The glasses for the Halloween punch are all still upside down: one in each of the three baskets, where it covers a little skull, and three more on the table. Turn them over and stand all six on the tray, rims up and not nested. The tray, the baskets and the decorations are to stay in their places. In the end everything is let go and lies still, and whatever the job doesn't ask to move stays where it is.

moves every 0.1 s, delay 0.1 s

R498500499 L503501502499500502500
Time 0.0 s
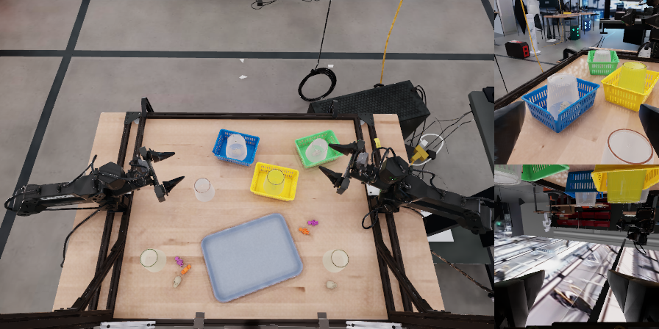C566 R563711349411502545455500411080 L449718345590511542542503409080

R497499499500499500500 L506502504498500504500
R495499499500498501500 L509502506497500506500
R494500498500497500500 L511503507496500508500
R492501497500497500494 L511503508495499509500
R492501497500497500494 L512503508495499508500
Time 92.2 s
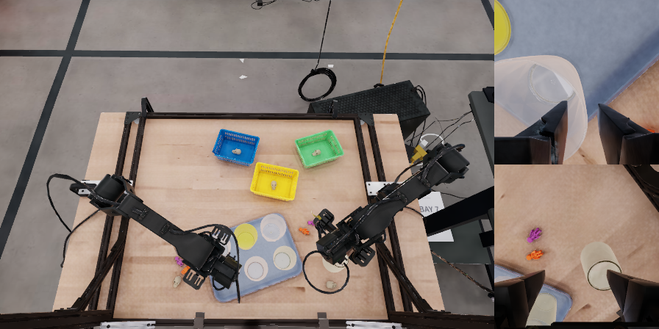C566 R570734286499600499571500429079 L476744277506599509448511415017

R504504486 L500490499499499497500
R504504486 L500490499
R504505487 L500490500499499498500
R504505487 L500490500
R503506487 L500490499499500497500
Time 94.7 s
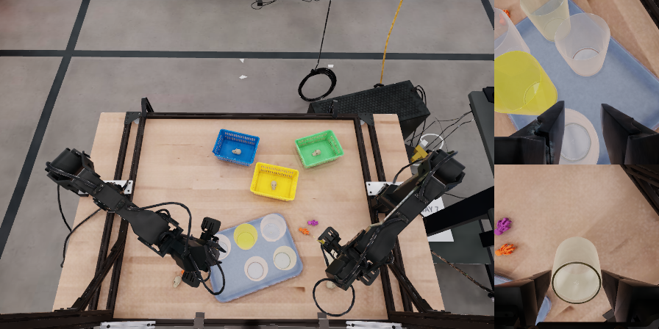C566 R574740275499600500570500429062 L486725275564576491468516407022

R495487499498501504490 L507493499496498490500
R491488498497503508490 L507492499496498491500
R488489497496504510490 L507492499496498491500
R487491497495504511490 L507492500496498490505
R487491498495504511490 L507493499496498490505
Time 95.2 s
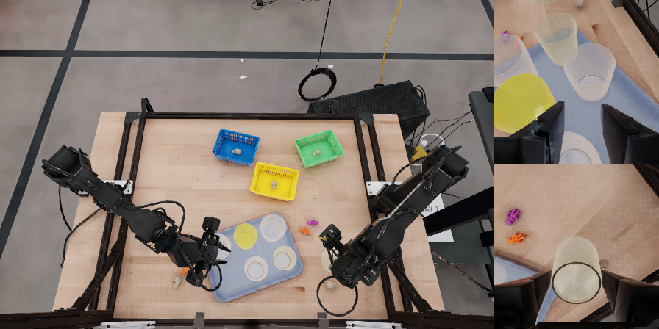C566 R570734274488599495567504426062 L489722275576564489474515405022

R487492498495505512490 L507493499496498491500
R486493497495505513490 L507493499496499491500
R491496498497503508490 L504496500498499495500
R491495498496503507490 L504495500498499495500
R489494498495504510490 L506493500497498493500
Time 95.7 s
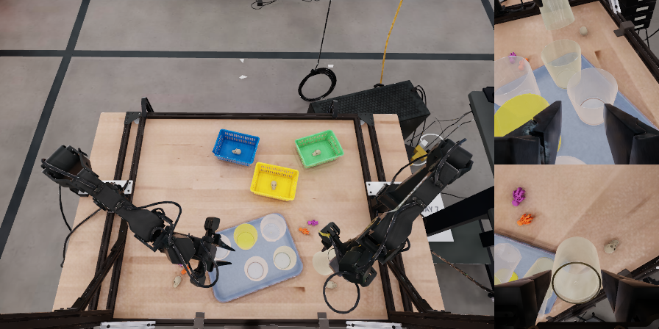C566 R564731273470595489561510422062 L492720275584553488478513403026

R486493497494505513490 L507494500497498491500
R485493498495506513490 L508493500497498491500
R486493498495505512490 L507494499497499492500
R486493497495505512490 L507494500497499492500
R486492497495505513490 L507494500497498492500
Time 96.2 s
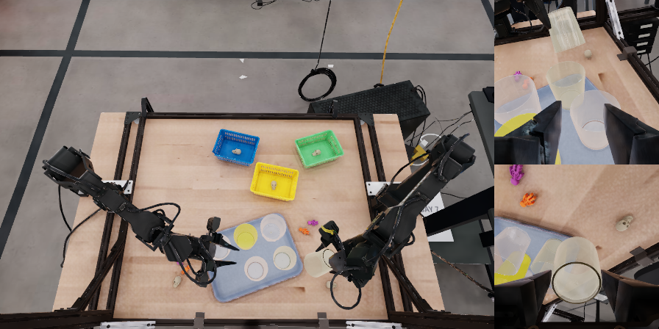C566 R558728272451586484552514416062 L496717274591540488482511402026

R486491497494505513490 L507495500497498492500
R486492498494505513490 L507494500497498492500
R486493498495505513490 L507494499497499492500
R486492497495505513490 L507494500497499492500
R485491497494505513490 L507494500497499492500
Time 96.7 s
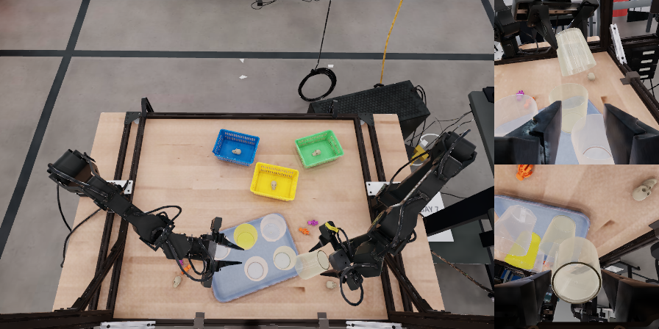C566 R551724270432571482541517410062 L500715274596526489486508401026

R486492498494505512490 L507494500497498492500
R486491498494505512490 L507494499497498492500
R486492498495505513490 L507494500497498492500
R486492498495505513490 L507494500497499493500
R487492498495505513490 L507494500497499493500
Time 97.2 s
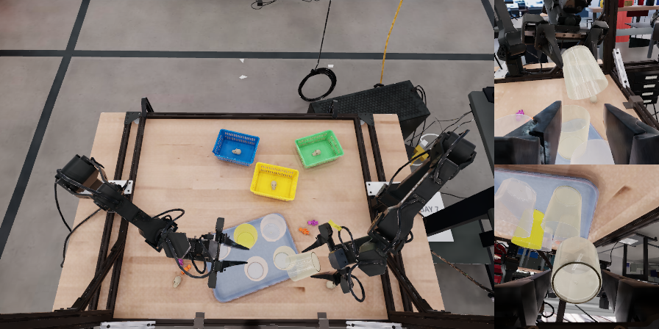C566 R544720269417552482530515406062 L503712274599513490490504401026

R486492498494505513490 L507495500497498493500
R487492498494505513490 L507494500497498492500
R487493498495505512490 L507493500497499492500
R492495499497503507490 L505496500498499495500
R493496499497502507490 L504497500499499497500
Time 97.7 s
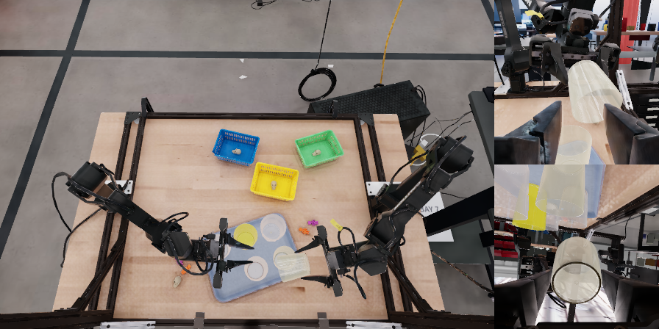C566 R537716268406532486519512403062 L507710274600500493493501400026

R491495499497503508490 L504496499499499496500
R491494499497503508490 L503496499499500496500
R492495499497503507490 L502497501
R493496499497503507490 L502498500499500499500
R492495499497503508490 L501499499
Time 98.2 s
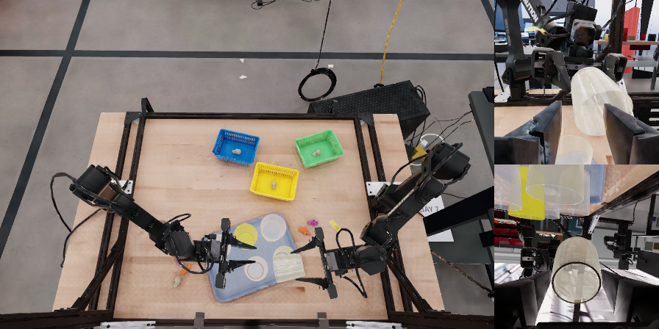C566 R533714267403520488514509401062 L508709274600496493493500400026

R494497500498502506490 L501499500499500499500
R495498500498502505490
R495497500498502505490
R495497499498502505490
R495498499498502504490
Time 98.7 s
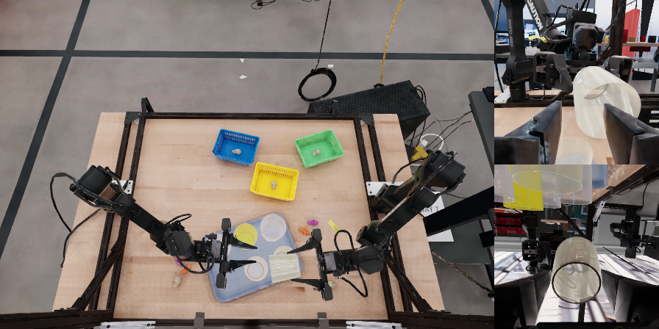C566 R530713267401509491509506401062 L509709274600495494494499400026

R495497499498502504490
R497498499499501503490
R498497499499501503490
R497498500499501503490
R496497499498502504490
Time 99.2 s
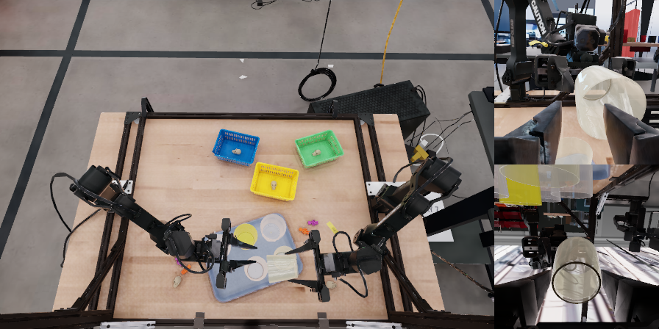C566 R529712266400503493507504400062 L509709274600495494494499400026

R495497500498502504490
R495497499498502504490
R497498499499501503490
R497497500498501504490
R496497500498502504490
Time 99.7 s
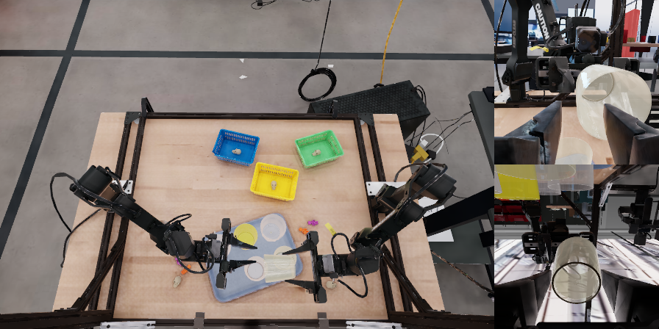C566 R527711266400497496504501400062 L509708274600495494494499400026

R495497500498502504490
R497498500499501503490
hold
hold
hold
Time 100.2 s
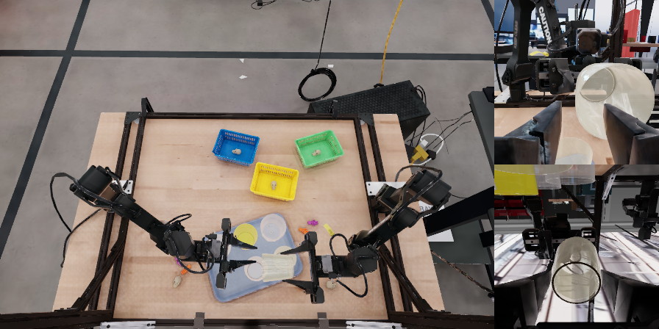C566 R526710266400492498502499400062 L509708274600495494494499400026

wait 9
L504499499
L508500499
L511501500500499499500
L512501500
L513501500
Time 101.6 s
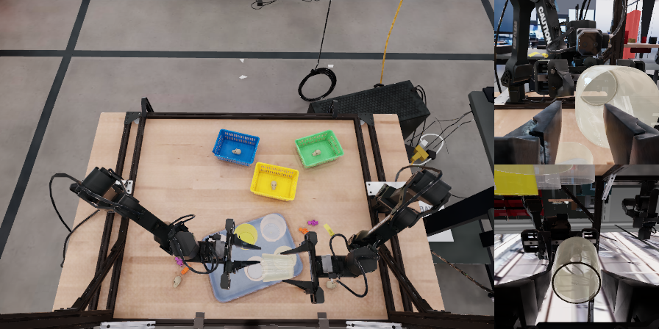C566 R526710266400492498502499400062 L512709274600494494494499400026

L513500500
L512501500
L510502500
L506501500500500501474
L502500501500500501474
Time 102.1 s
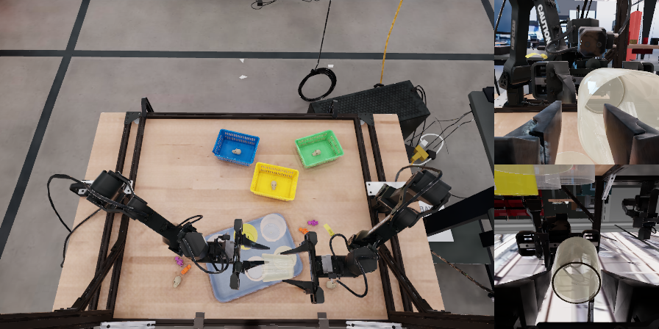C566 R526710266400492498502499400062 L518709274600494495494499400021

L500500500500500500486
hold
hold
hold
R500500500500500500519
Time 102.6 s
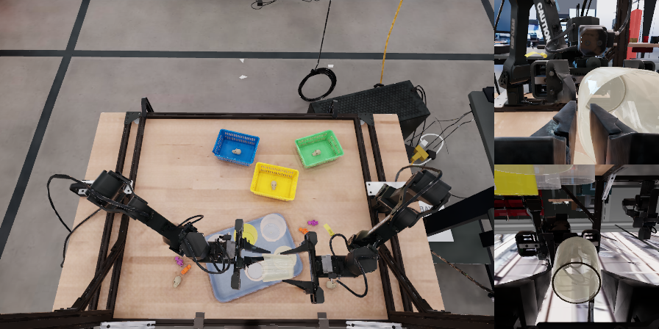C566 R525710266400492498502499400062 L518709274600494494494499400005

R500500500500500500519
R500500500500500500517
hold
hold
hold
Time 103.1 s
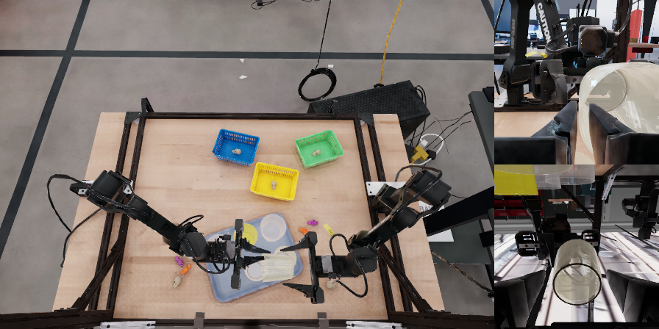C566 R525710266400492498502499400079 L518709274600494495494499400004

hold
R502500500 L496500500
R504500500 L491500500
R506501500 L487500500501501501497
R508500500 L486500500
R509500500 L488502499501502505497
R508500501 L489504498502502509497
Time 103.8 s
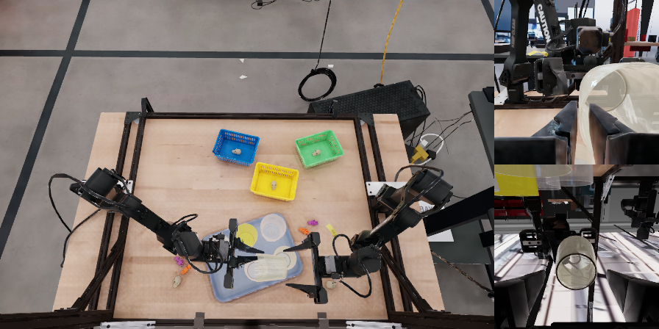C566 R528710266400492498502499400079 L513709274600496493493500400004

R508500502 L489506497503504515497
R508500502 L489510497504505518497
R508500502500499499500 L489510497505505519497
R508500502 L489509496505505519497
R508499503500498499500 L489509496505505519497
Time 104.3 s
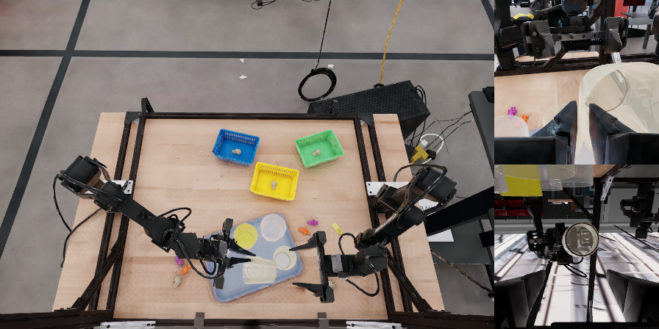C566 R532710267400492498502500400079 L507713273596524487486503401004

R508499502 L489510497504506519497
R507500503500498499500 L488510497504506519497
R508499503 L488509496504506519497
R508499503500498499500 L488509497505505519497
R508499503 L488509496505505519497
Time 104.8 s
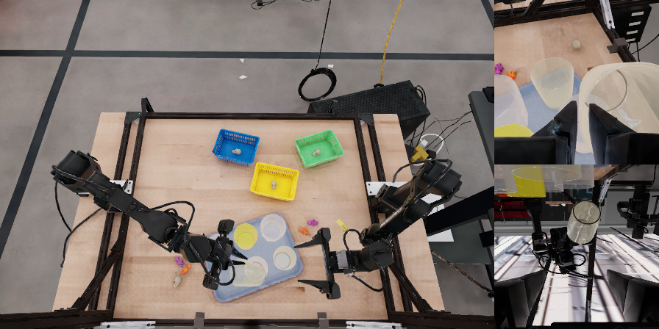C566 R536710268400494495505500400079 L501718271581555482475504403004

R507499503500498499500 L488510497505505519497
R508499502 L488510497505505519497
R508499503500498499500 L487510498504505519497
R508499503 L487510497504506519497
R507499503500498499500 L487511497504506519497
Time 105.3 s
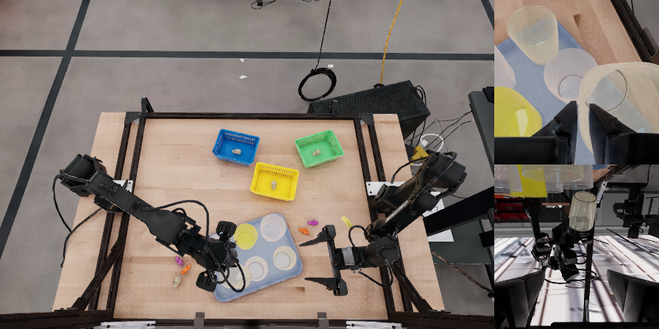C566 R540710270400495492508500400079 L495723270557580481467502406004

R507499503 L488511497505505519497
R507499503500498499500 L490513498505505518497
R508499503500498499500 L493513498504505516497
R508500503 L496515499503504513497
R508500503500498500500 L499514499503503510497
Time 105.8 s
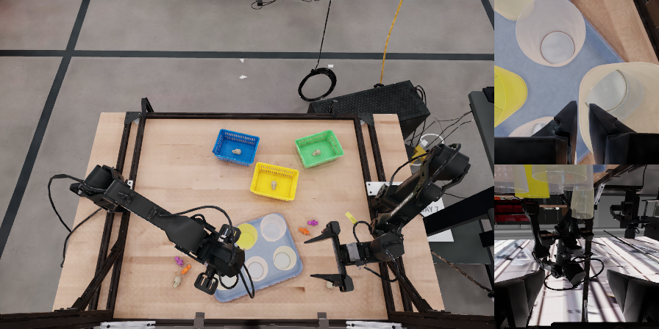C566 R543709271401497489511501401079 L490728269529594484459497409004

R508499502500498500500 L502515498502502508497
R508499503500498499500 L503514499502502506497
R507499503 L504514499501502506497
R505499502500498499500 L504514499501501506497
R503499501 L504514499501501506497
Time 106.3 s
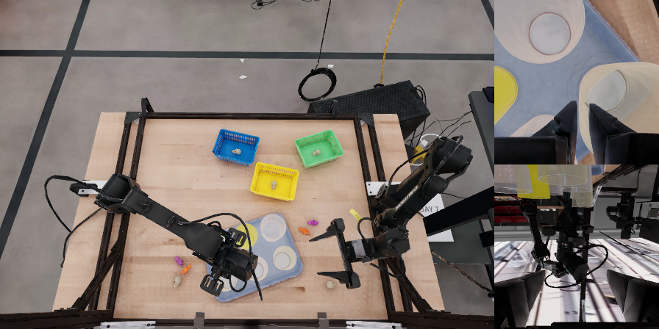C566 R547709273401498486514501401079 L491736268516598486456494410004

R501501500 L503513499502502505497
L502513499501502504497
L501513500501501503497
L501511500
L501509499
